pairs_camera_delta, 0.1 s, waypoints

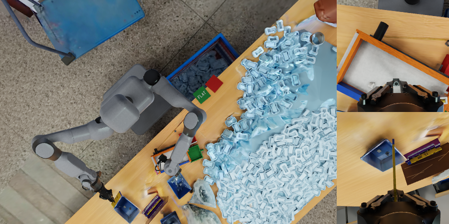R -365 606 1822, 43 71 55, 90 -35 -24, 5. L 20 326 1923, 0 -3 100, 61 -79 -3, 13. Camera 2011, 1 4 -100

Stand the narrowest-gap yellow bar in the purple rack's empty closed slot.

R: position x=+47 y=+17 z=-12 rotation rx=-0.6 ry=-13.4 rz=-10.0 grip=-5 | L: position x=+1 y=+2 z=+21 rotation rx=+0.2 ry=+0.2 rz=-0.1 grip=-13
